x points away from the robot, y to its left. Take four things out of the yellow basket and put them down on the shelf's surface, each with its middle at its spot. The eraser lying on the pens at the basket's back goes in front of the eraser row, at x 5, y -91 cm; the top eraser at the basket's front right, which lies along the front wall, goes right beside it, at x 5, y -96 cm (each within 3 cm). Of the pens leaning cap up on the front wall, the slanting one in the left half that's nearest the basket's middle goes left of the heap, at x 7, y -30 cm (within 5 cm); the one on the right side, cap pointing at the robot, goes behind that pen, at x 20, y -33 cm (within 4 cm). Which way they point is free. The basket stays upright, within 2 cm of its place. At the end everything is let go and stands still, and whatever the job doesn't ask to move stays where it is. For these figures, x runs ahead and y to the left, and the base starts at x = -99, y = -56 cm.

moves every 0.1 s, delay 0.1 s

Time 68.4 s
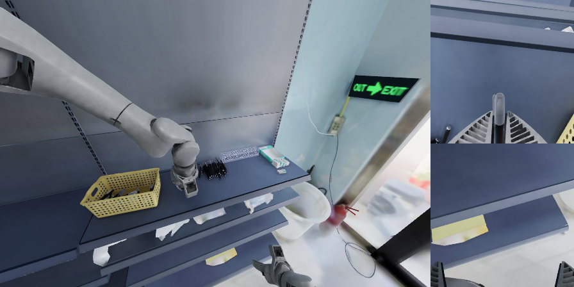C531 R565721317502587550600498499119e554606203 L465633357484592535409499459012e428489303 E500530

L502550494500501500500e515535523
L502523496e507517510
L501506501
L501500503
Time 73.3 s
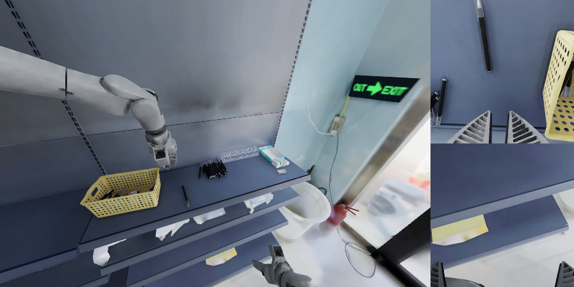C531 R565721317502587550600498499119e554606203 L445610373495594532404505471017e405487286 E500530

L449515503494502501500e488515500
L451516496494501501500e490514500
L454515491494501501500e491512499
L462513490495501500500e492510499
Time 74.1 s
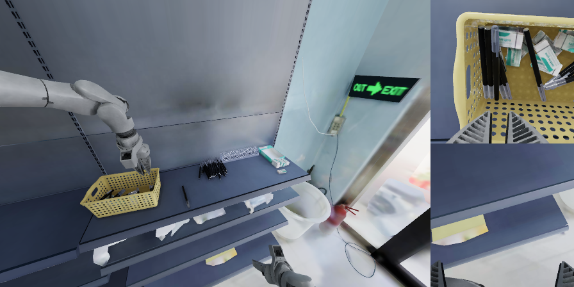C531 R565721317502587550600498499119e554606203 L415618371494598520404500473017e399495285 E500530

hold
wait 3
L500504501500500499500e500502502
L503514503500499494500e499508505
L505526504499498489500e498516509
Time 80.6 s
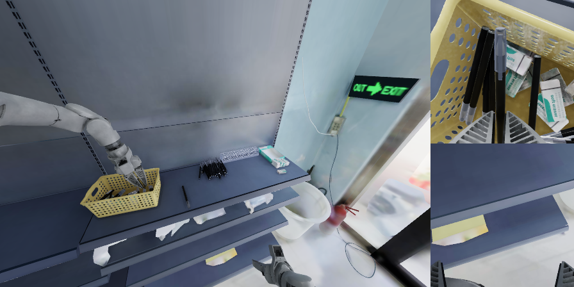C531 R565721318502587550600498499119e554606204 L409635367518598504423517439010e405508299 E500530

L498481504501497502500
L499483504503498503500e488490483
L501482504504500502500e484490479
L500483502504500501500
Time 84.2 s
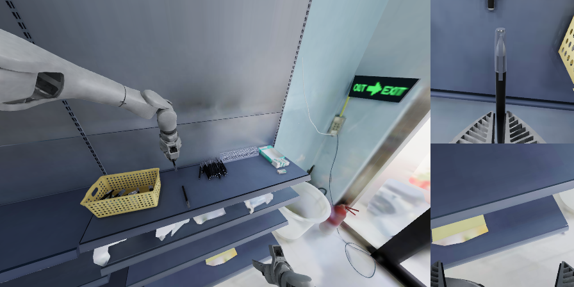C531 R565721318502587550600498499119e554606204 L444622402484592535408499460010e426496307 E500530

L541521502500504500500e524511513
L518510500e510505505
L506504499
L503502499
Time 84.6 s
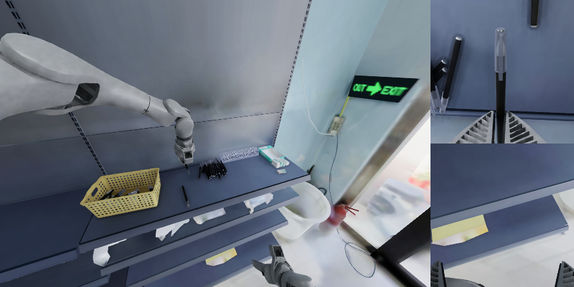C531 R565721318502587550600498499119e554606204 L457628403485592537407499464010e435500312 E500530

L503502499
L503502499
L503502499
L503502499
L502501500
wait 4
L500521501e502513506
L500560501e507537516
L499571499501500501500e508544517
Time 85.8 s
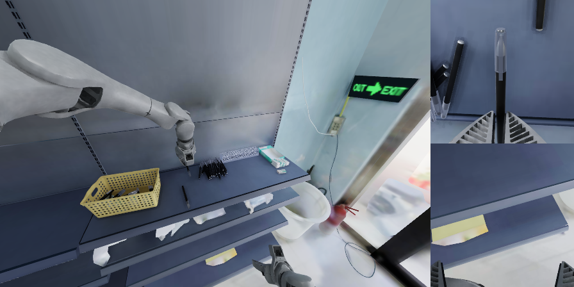C531 R565721318502587550600498499119e554606204 L458634404486592537406500465010e436502313 E500530

L498543495e504526509
L498513498
L498501501
L499500502
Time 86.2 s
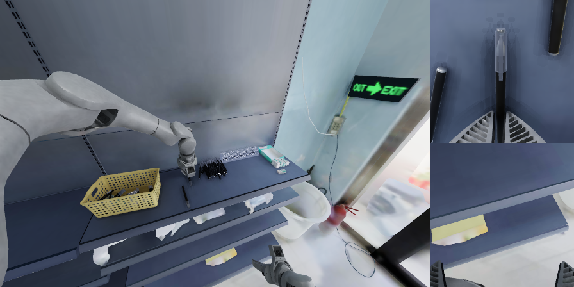C531 R565721317502587550600498499119e554606203 L458649403485592537407499465010e438512317 E500530

L499500502
L499499501
L499499501
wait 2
L499500501500500500522
L499500500500500500522
L499500500500500500513
hold
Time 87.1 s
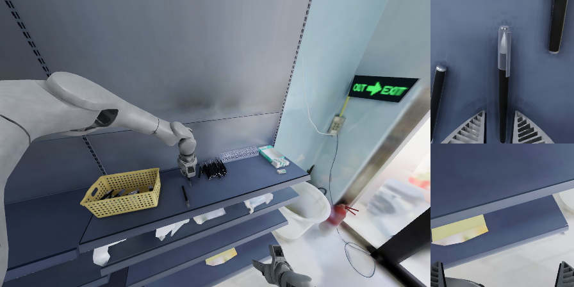C531 R565721317502587550600498499119e554606203 L458649403485592537406499465029e438512317 E500530

hold
hold
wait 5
L498488500e498492497
L493459498e492471489
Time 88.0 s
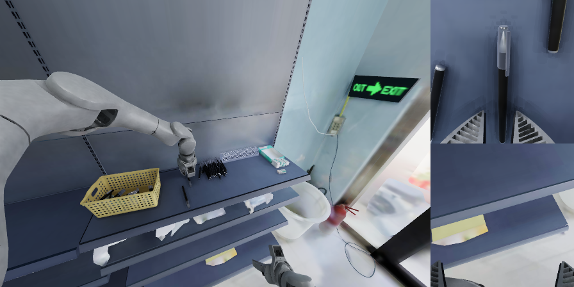C531 R565721317502587550600498499119e554606203 L458648403485591538406499465030e437510316 E500530

L489428493e485449478
L487410489e482440468
L490415486e483445464
L495441488e488463473
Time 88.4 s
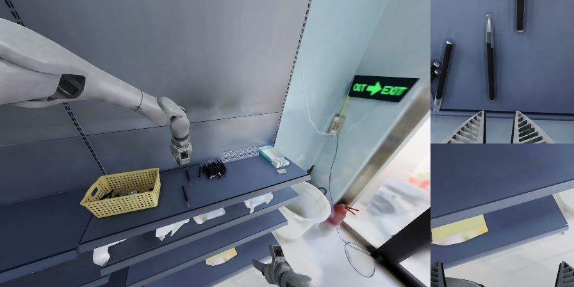C531 R565721317502587550600498499119e554606203 L453622399485592537406499465030e432494308 E500530

L498473494e494484487
L499493497
L499500497
L499501497
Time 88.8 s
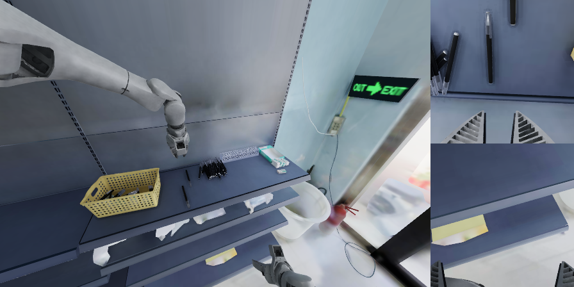C531 R565721317502587550600498499119e554606203 L453611397485591538406500465030e429486302 E500530

L499501498
hold
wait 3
L496498501501497499500e497500498
L482493503502488495500e488499494
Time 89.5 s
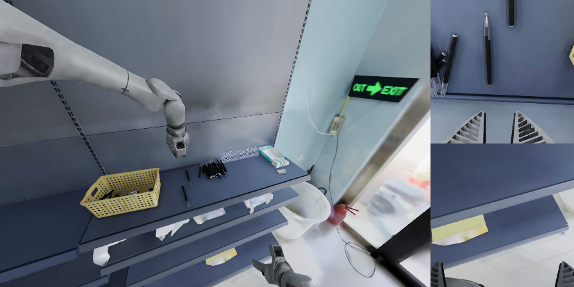C531 R565721317502587550600498499119e554606203 L452611396485591538407500464030e428486302 E500530

L463487504503476489500e476498488
L446484502504465485500e466499481
L434485494504457482500e458501475
L428491480502452480500e454505469
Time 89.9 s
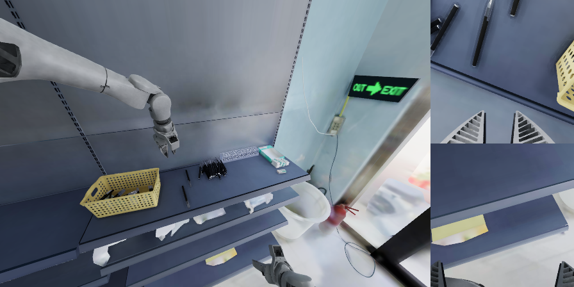C531 R565721317502587550600498499119e554606203 L436607396487593535428515432030e419486297 E500530

L431500465499449478500e453509466
L443509452495449477500e456514464
L460516443492452477500e460518465
L479520440490458478500e466520467
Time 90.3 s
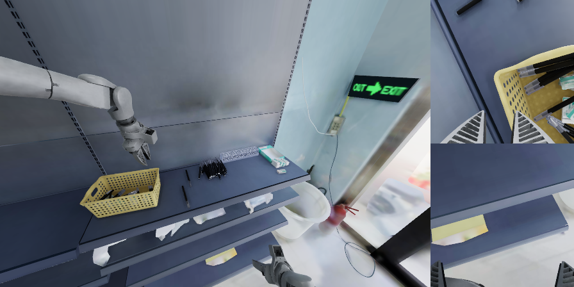C531 R565721317502587550600498499119e554606203 L412610380496597522497522402030e401490284 E500530

L494519445489466480500e473519472
L503514457491476484500e481516479
L505508474494486490500e488510486
L503502490498494496500e495505494
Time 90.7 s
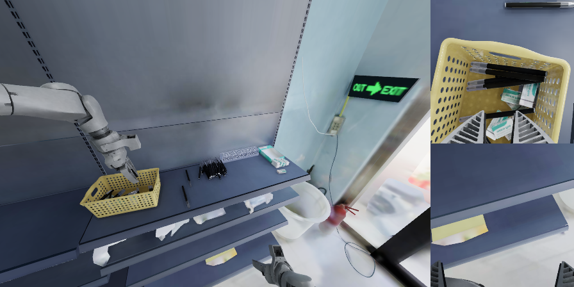C531 R565721317502587550600498500119e554606203 L409617359515598510542503409030e391497274 E500530

L500501498
hold
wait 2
L499503499499500500500e502499503
L499511495495502498500e507499513
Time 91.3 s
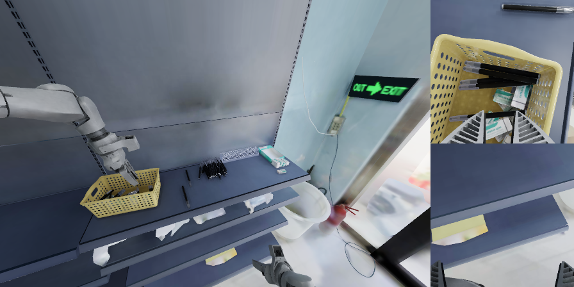C531 R565721317502587550600498499119e554606203 L410617358517598509545500411030e391498274 E500530

L500521492491505497500e513501527
L502529490489507496500e520504538
L504533490488509495500e526510545
L506533492488510495500e529517549
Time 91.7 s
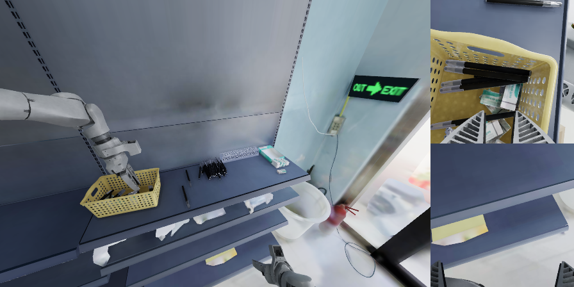C531 R565721317502587550600498499119e554606203 L411625355523597496538487409030e396499284 E500530

L510533494490512495500e531524547
L512529496492512495500e529527541
L511524497494511496500e524525532
L508517497496508498500e516518520
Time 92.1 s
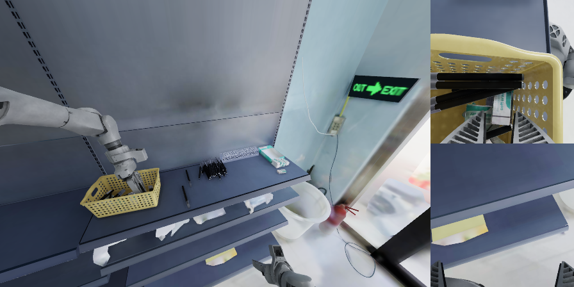C531 R565721317502587550600498499119e554606203 L416636354529594481523474406030e407506300 E500530

L503508497498504500500e507508508
L501502499
hold
hold
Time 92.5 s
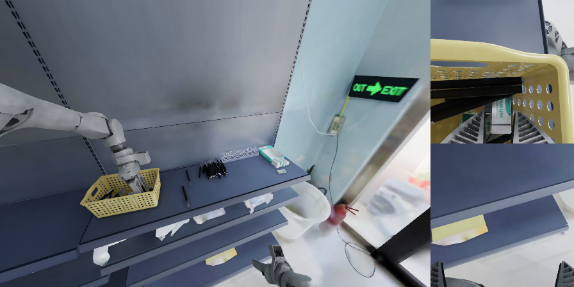C531 R565721317502587550600498499119e554606203 L417639353528593477518471406030e410510305 E500530

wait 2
L500502498
L500504498500499500500
L500504498
L499504499
L499504499499499500500
L499504499
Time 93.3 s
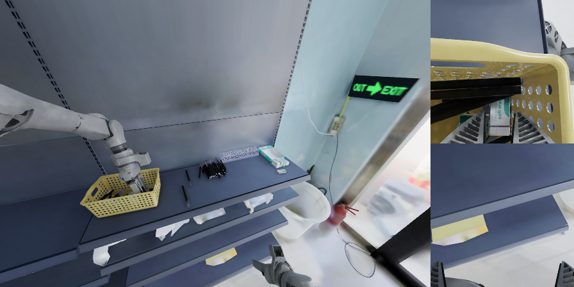C531 R565721317502587550600498499119e554606203 L417640353529593477519471406030e410511305 E500530

L500503499
L501502500
L501502501
L501503501
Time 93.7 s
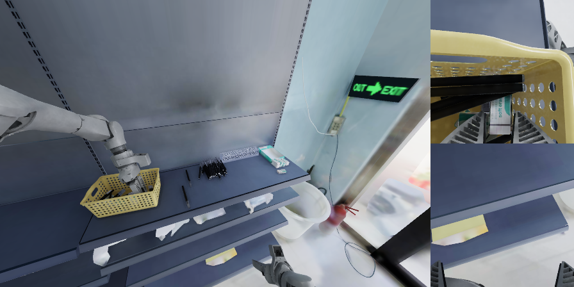C531 R565721317502587550600498499119e554606203 L417641352528593476519470407030e410512305 E500530

L501503500e496501498
L501502500e496501497
L498504497
L499504498
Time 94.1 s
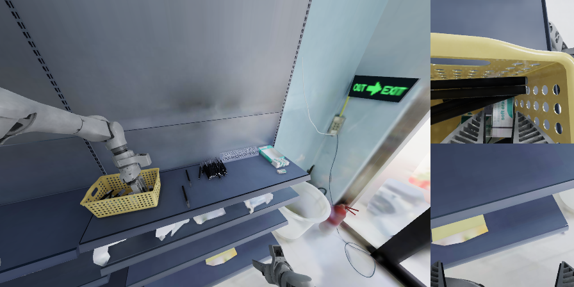C531 R565721317502587550600498499119e554606203 L417642353529593477519471406030e410513305 E500530

L499504499
L499503499
L499502499
L499502499
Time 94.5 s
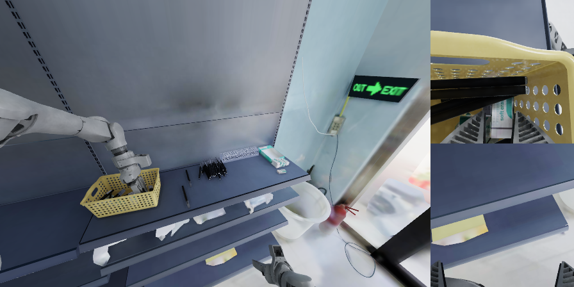C531 R565721317502587550600498499119e554606203 L417642353529593477519470406030e410513305 E500530

L499502499500499501495
L499502499500499501495
L499502499500499500494
L499502499500500500494
L499502499500500500494
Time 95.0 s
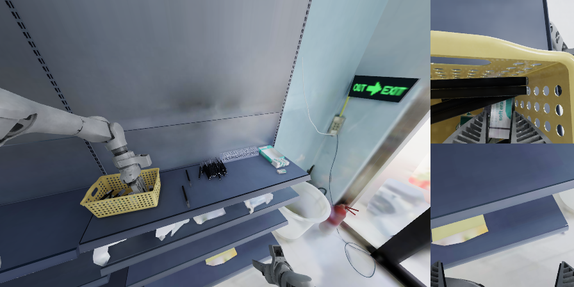C531 R565721317502587550600498499119e554606203 L417642353529593477520471407024e410513305 E500530

L499502499500500500494
L499502499500500500507
hold
hold
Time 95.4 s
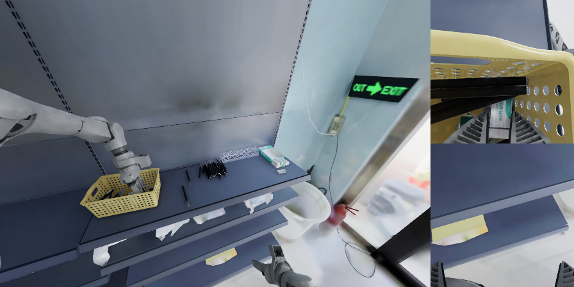C531 R565721317502587550600498499119e554606203 L417642353529593477520471406023e410513305 E500530

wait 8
L499500500499500503500
L500500500499500506500
L501498500498500511500
L501496501497500514500
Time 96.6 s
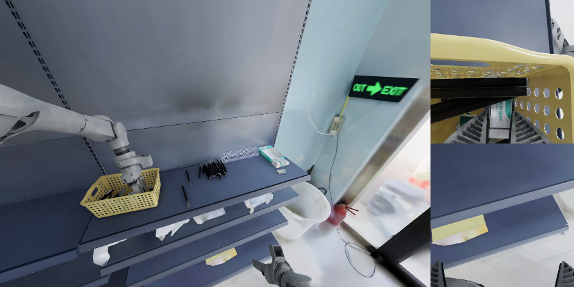C531 R565721317502587550600498499119e554606204 L417643352524594476522471407023e412511306 E500530

L502494501496500517500
L503492503496501518500
L504492503496501518500
L505493503496500517500
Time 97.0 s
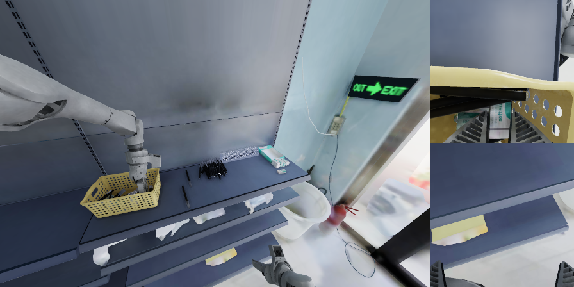C531 R565721317502587550600498499119e554606204 L417641352501596470529471409023e424506311 E500530

L505494502496500516500
L505494502497501514500
L500495500498501509500
L494495499499500504500
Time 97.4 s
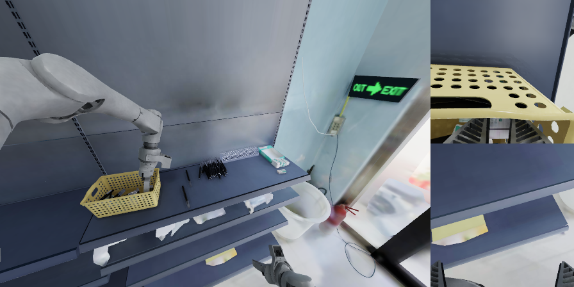C531 R565721317502587550600498499119e554606203 L418639353481592466534474410023e437507315 E500530

L488494499
L487493499
L493495499
L495493500502500498500
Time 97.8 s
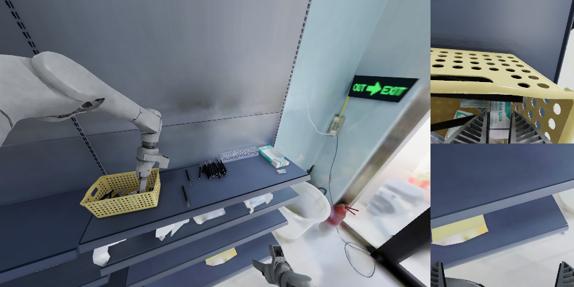C531 R565721317502587550600498499119e554606204 L413637352479591466535475410023e437506315 E500530

L493490502504500497500
L493487505506499495500
L495485506508499494500
L496485506509498493500
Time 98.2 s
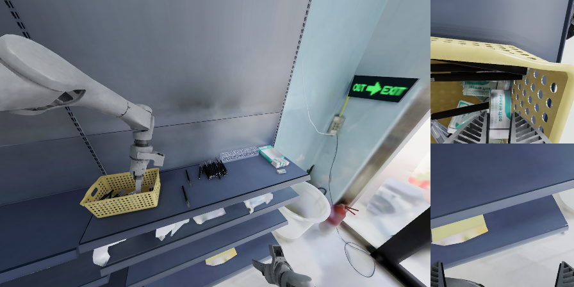C531 R565721317502587550600498499119e554606204 L410634352483594471535478409023e431501311 E500530

L500489505506499495500
L501489505505499496500
L500487506506498495500e475490481
L500484506508498495500e470489477
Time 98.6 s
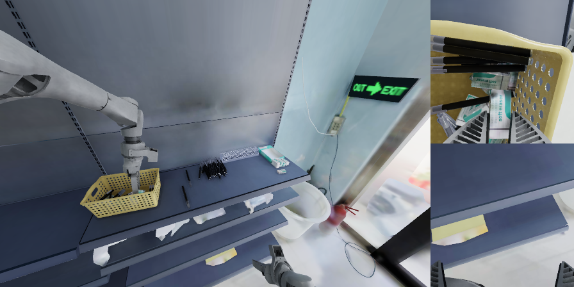C531 R565721317502587550600498499119e554606203 L409629353489597479535484408023e422494304 E500530

L498484504508497495500
L499487505506498496500
L499487506505498498500
L500486506506498498500
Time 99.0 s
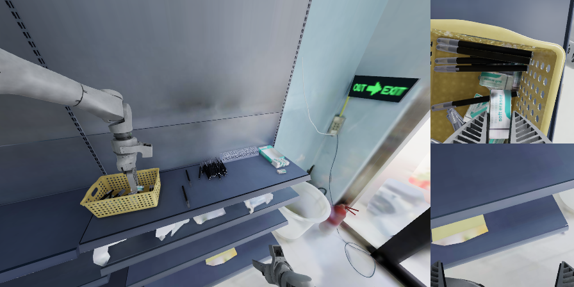C531 R565721317502587550600498499119e554606203 L409624355496599487537489408023e413491296 E500530

L500484506506498498500e481495480
L501483506506498497500e480497479
L501485503505497497500
L501485504505497498500
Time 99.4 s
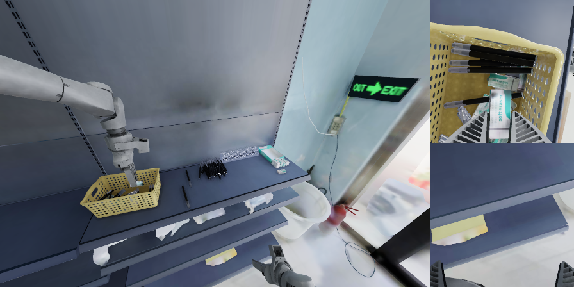C531 R565721317502587550600498499119e554606203 L409619356499600494539495408023e407489290 E500530

L501484506506498499500
L501490504504499499500
L501495503e493502494
L500498502e495504498
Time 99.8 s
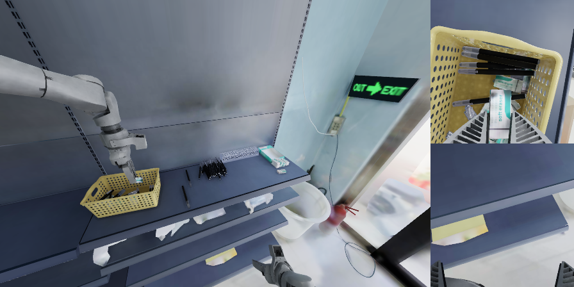C531 R565721317502587550600498499119e554606203 L409615358500600500541500409023e404487285 E500530

hold
hold
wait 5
L502500504e502500502
L509499516503499500500e508498508
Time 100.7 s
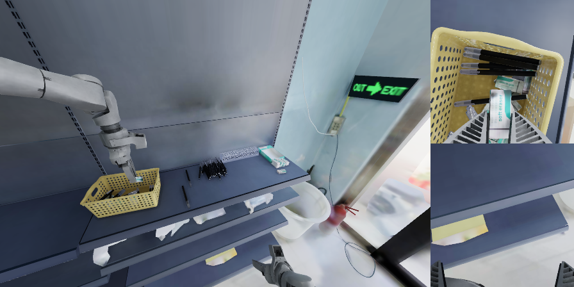C531 R565721317502587550600498499119e554606203 L409614358501600500541500409023e404488285 E500530

L519498532506499500500e517496516
L531498547509499500500e525497523
L545501556510499500500e533499530
L560505559510499499500e540503535
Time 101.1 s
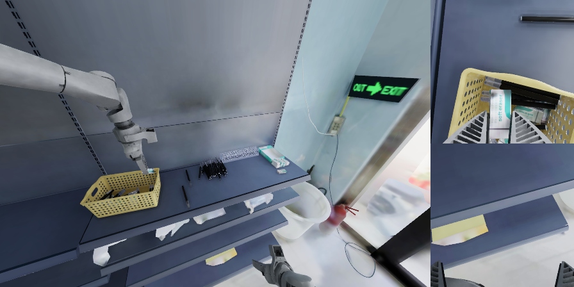C531 R565721317502587550600498499119e554606203 L420613373502599511543509410023e411487291 E500530

L575511558510500498500e546508536
L588516551510500496500e549513535
L599521540508499495500e550517532
L605524529506499493500e550522529
